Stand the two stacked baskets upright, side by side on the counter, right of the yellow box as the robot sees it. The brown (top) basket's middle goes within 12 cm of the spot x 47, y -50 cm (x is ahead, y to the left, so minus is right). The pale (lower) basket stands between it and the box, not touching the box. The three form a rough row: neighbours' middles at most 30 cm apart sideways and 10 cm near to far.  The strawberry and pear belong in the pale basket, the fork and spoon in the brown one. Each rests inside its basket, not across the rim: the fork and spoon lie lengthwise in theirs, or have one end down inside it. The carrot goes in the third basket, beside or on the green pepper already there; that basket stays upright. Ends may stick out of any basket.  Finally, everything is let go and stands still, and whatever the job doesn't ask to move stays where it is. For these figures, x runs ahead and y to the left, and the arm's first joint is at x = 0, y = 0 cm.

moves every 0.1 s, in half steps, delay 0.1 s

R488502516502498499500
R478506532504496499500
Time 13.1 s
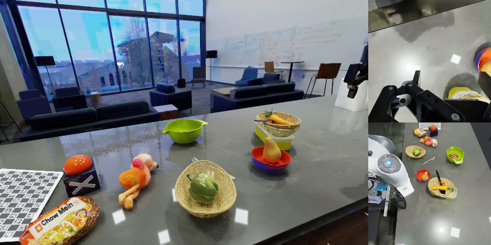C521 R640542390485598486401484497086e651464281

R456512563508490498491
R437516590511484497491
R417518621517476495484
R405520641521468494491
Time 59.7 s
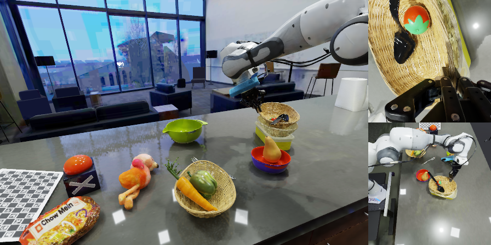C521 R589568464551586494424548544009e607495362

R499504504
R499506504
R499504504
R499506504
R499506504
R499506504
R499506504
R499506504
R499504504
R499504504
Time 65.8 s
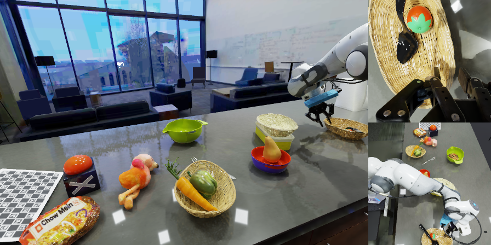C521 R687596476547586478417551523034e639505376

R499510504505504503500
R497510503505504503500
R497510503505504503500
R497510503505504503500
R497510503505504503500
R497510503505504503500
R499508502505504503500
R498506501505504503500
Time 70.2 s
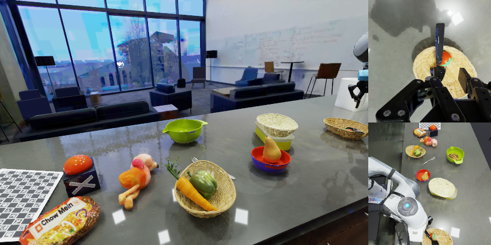C521 R690561437513598516420501560034e646462319

R505504494
R506502498
R506502498
R506500498
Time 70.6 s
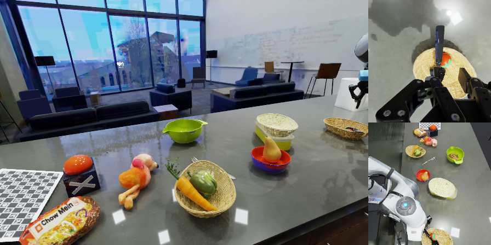C521 R689562437513598516420501560034e646461318

R506500498
R506500498
R506500498
R506500498
R506500498
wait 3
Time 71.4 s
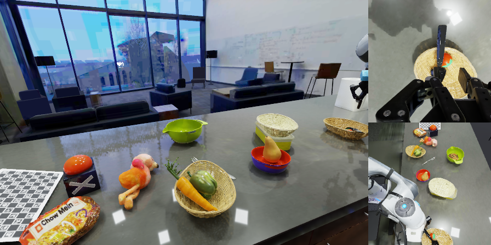C521 R691562436513598516419501559034e646461318

hold
hold
hold
hold
hold
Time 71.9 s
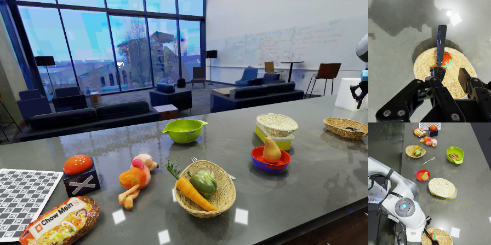C521 R690562436513598516419501558034e646461318

hold
hold
R498516494493498504500
R495530489486496508500
R492554480472492517500
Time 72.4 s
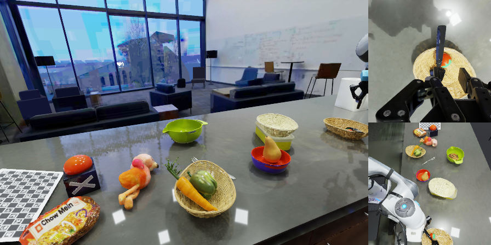C521 R690563436511598515418500558034e646462319

R493570477461488524500
R497578482461488522500
R502582491464490519500
R504584499474494512500
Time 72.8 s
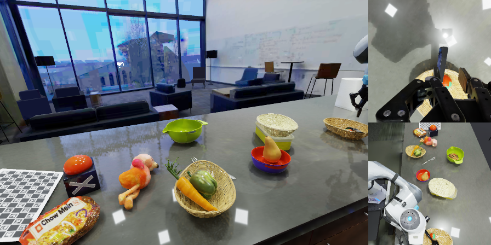C521 R687573430498600499415499553034e647464326

R506582500483496507500
R508578500489498503500
R508572500494498500500
R511558503
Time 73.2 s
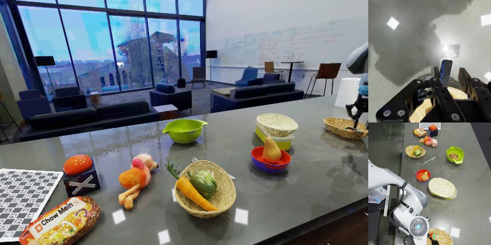C521 R686585430496600492414500552034e647467335

R509550502
R507534502
R504520501
R504512501500502500466
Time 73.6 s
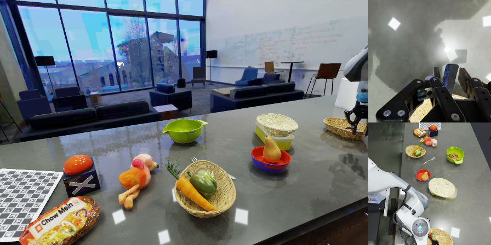C521 R687590430496600492414501551034e647468338

R504508501500502500466
R504508501500502500470
R504508501500500500479
R504508501500500500481
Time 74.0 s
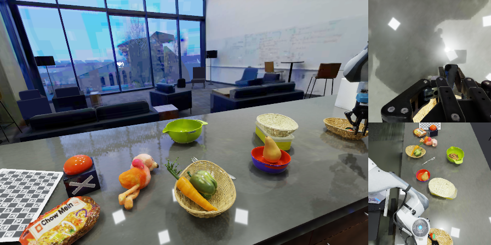C521 R687590430496600492414501551019e647468338

R504508501500500500481
R504508501500500500481
R504508501
R504508501
R504506501
R502506499
R502506499
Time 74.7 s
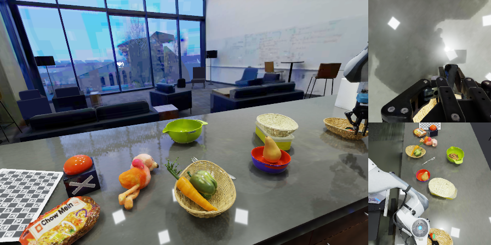C521 R687590430496600492414501551019e648468338

R502506499
R500506500
R500506500
R499506498
R499506498
R499506498
R499506498
R499506498
R499506498
R499504498
R499504498
R499484498
R499464498
R510450499498496501490
R522436497498490501490
R544442495498470501490
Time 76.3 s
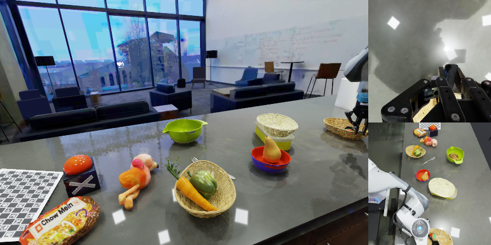C521 R688589431496600493413500550019e648468338

R565452493498450499490
R579466491498436499490
R585476491495428497490
R580486495494432495490
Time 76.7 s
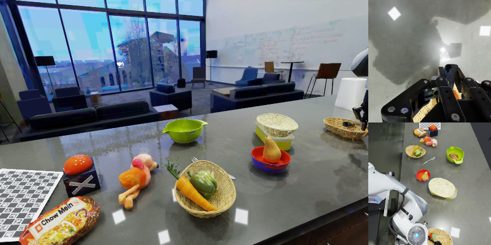C521 R697585430496600494403498524019e650468338

R575492498494436495490
R559512501494456495490
R547528503494472495490
R533532505494486493490
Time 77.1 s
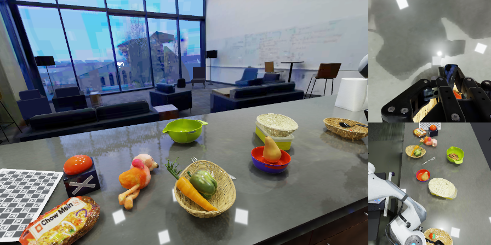C521 R705588428498600492400498500019e652470341

R522530510496492495490
R516512512498494494490
R512502511499496496490
R511498507499498496515
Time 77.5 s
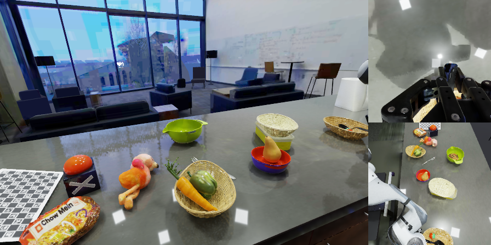C521 R707592429499600491400499497019e653472344

R509496508499498496515
R509496508499498496515
R509494510499498496507
R509488510
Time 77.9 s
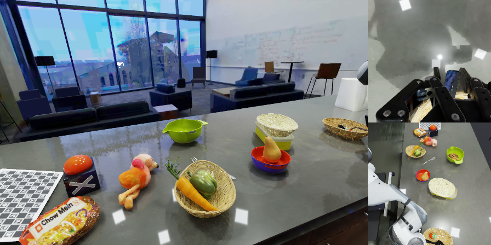C521 R706593429499600491400499497034e653472344

R509486510
R509486508
R508488506
R508488506
R508488506
R508488506
R508488506
R508488506
R507490504
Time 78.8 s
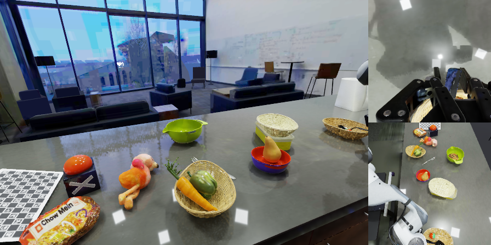C521 R707593430500600491400499497034e653472344

R506492500
R503496497
R501498496
R499498496
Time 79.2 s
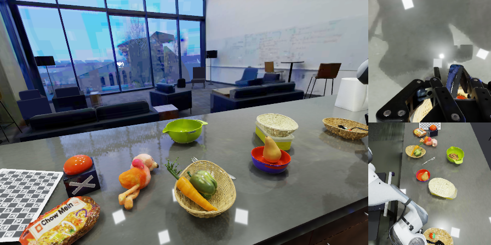C521 R708592430501600491400501496034e653472344

R499498496
R499498496
R499498496
R499500496
R499500496
R499500496
R499500496
R499500496
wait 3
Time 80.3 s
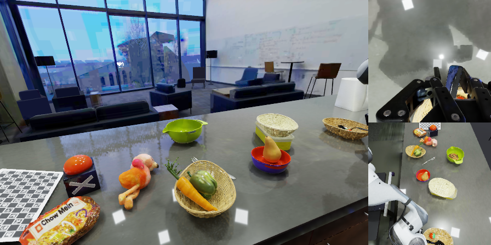C521 R708592430501600491400500496034e653472344

hold
R501480502
R499462502
R495428506
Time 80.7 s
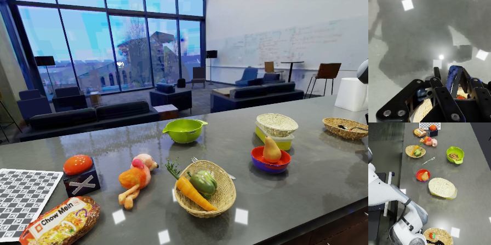C521 R708591430501600490400500495034e653472344

R490398507
R464380505504504501500
R440376501507506502500
R400398493512516507500
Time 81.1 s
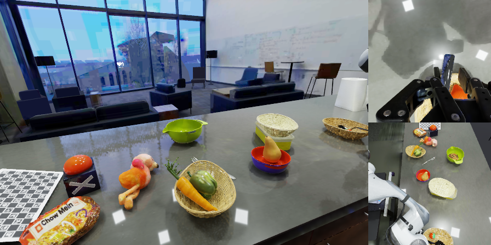C521 R706576432500600491400500496034e651469339

R369420487516524510500
R341446479521534515500
R320464471525540520500
R311470469532544524500
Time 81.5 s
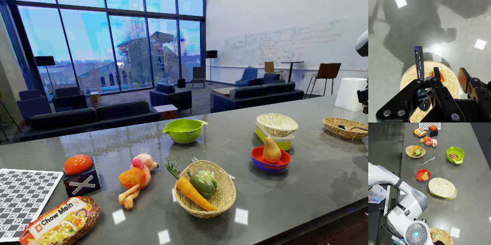C521 R688565432496600497401496510034e648464327

R313472468535548525500
R314472466537550526500
R316472464537552526500
R318472463537550525500
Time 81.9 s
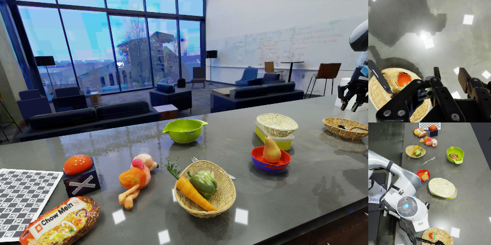C521 R662561432487598514407483531034e644461312

R323472459534548523500
R340474460529542520500
R355478462527536519500
R383482466522530516500
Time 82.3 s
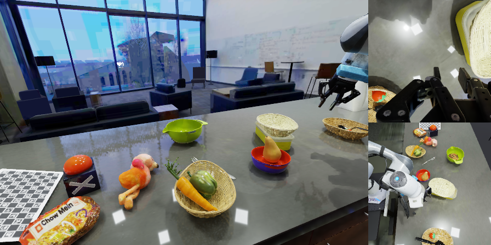C521 R636556429483594530417470546034e642460297

R403486471519524513500
R432492476514518511500
R452494479511514507500
R474498483508510506500
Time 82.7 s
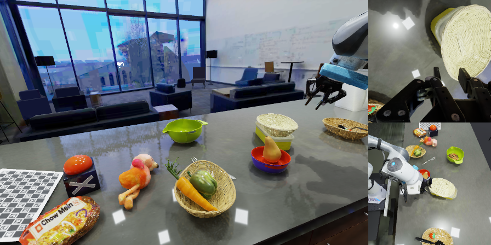C521 R624554427482591537422464551034e641461291

R486500488508508506500
R495502489506506505500
R495504489506506505500
R495504489506506505500
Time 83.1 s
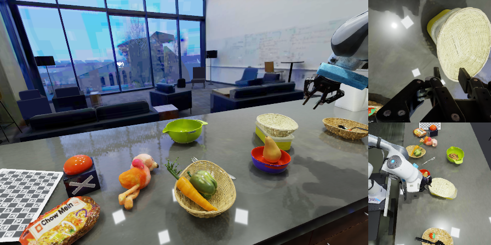C521 R623553427482591537423464552034e640461290

R495504489506504505500
R495504489506504505500
R495504489506504505500
R495504489506504505500
R495504489506504505500
R495504489506504505500
R495502489505502503500
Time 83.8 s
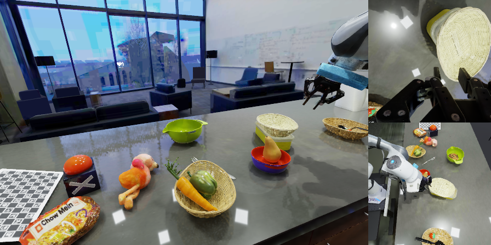C521 R623554426482590538424462553034e640461289

R495500491
R496498495
hold
hold
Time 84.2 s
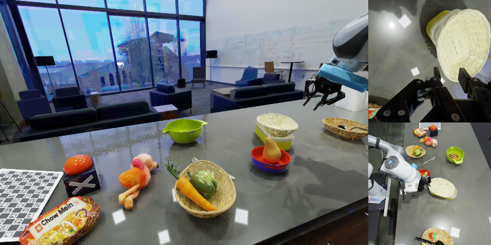C521 R622554425481590540424461552034e640461288

hold
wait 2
R495518497497502505500
R491534497495504512500
R486560494490508524500
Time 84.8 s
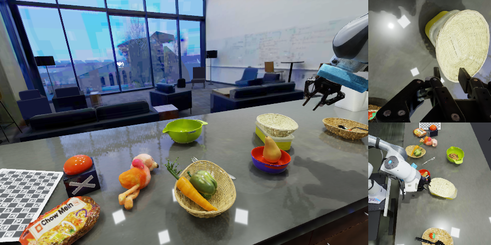C521 R621555425480590540426459554034e641461289

R482580497485510534500
R483590505486508529500
R484590515490506522500
R482586524493502511500
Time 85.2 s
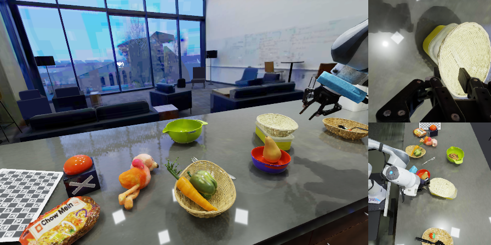C521 R617566423467587536437451560034e643461294

R478580532
R479574535
R479568542
R485556542
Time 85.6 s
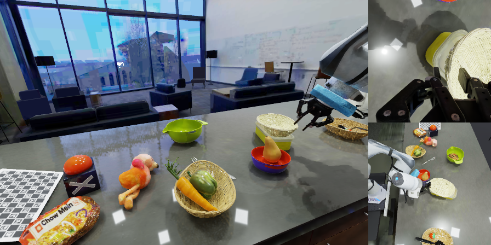C521 R614577424465587534439451562034e642460305

R489544541
R496528537
R501514531
R504506526502498499466
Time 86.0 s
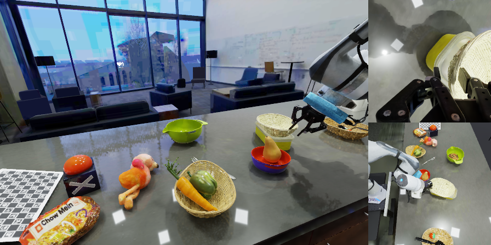C521 R612582426465588534438452562034e640460311

R504502522502498499466
R504502520502498499470
R504502520502498499479
R503504518502498499489
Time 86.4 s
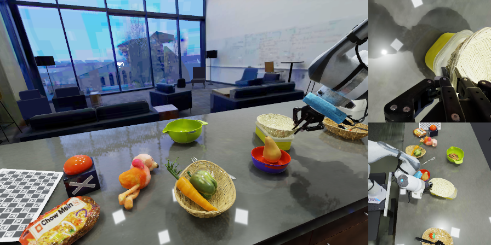C521 R612582427465587534439451562009e640460312

R503504518502498499491
R503504518501498498491
R503504518501498498491
R503504518
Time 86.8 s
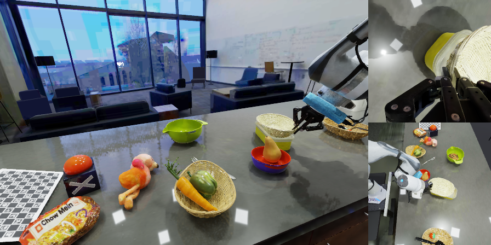C521 R612582427465587534439451562009e640460312

R503504518
R503504518
R503504518
R505504515
R503504511
R502504508
R503504503
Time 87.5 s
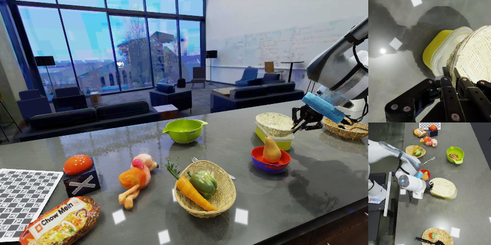C521 R612582429465587535438451561009e639461314

R502504501
R502504499
R502504499
R502504499
R502504499
R502504499
R502504499
R502504499
R502504499
R502504499
R501504498
R501504498
R503486497
R503468497
R517452501
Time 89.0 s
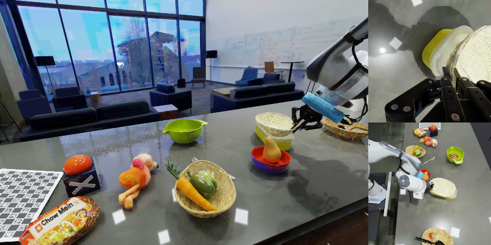C521 R612582430466587535437451560009e639461314

R528438502499500502491
R559442507497496505491
R584450510497494505491
R618462519497488503491
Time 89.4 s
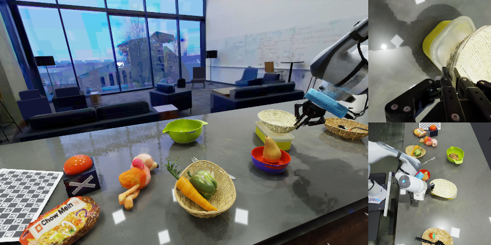C521 R620577432467588534435453559009e641461313

R639472523496480501491
R648478528496476499491
R653484536496474499491
R636490536495476497491
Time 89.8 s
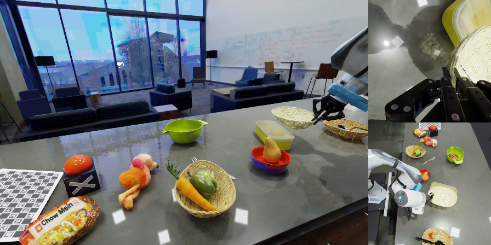C521 R643575436464588530429453553009e644461316

R624492536495478497491
R595506532496484499491
R575516526496486499491
R543536516494490502491
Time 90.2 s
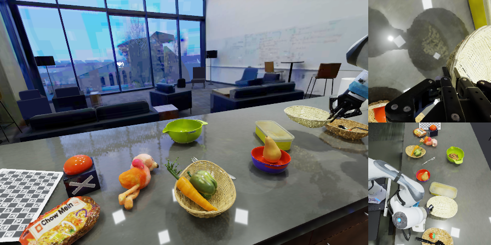C521 R661577440465590527424456548009e645463325

R518548511497494503491
R500556508498496507491
R494558508500498508491
R495556510502500506491
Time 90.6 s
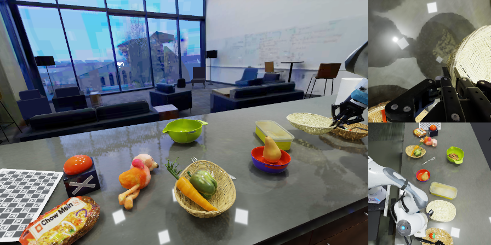C521 R664588440464591523422458547009e645466334

R497554511504502505491
R495540512504502505491
R493528512504502505491
R495510512504502505491
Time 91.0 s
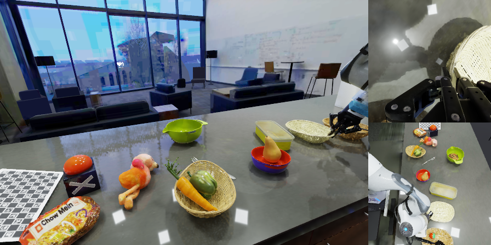C521 R664596440464590522422457546009e644469340

R495502510
R494500508503502503525
R494500508503502503525
R493500506501504504524
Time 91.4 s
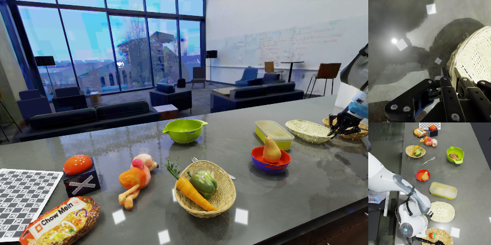C521 R664597441464590523422457546019e644469341

R494494508503504503515
R494488508503504503506
R493484511504504505500
R492482509504504505500
